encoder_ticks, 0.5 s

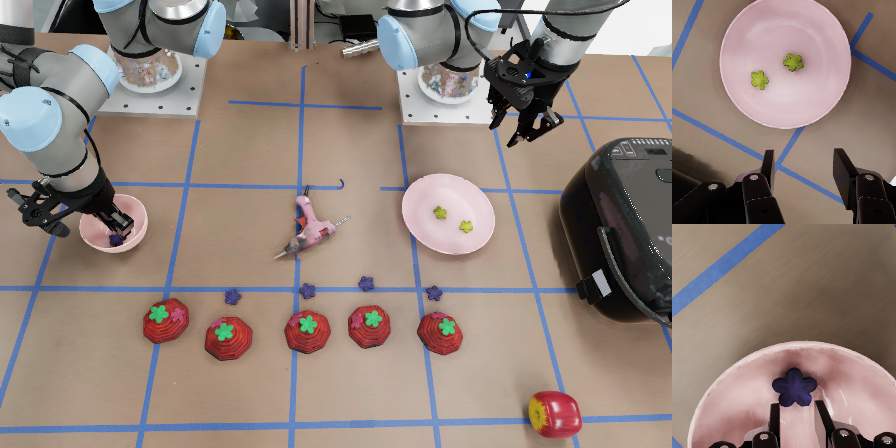R joints 74 -81 131 -141 -88 20, 441 -351 33, 0 2 -100, -58 -81 -2, 26. L joints -69 -66 -125 -78 89 80, 347 360 236, 0 0 -100, -86 -51 0, 44. Camera 857 11 802, -49 7 -87, 2 100 7
2892,1132,3544,440,1047,2273,26,1260,1296,631,1157,3063,2959,44

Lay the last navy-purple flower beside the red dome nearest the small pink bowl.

2893,1146,3547,422,1047,2274,27,1260,1296,631,1157,3063,2959,44
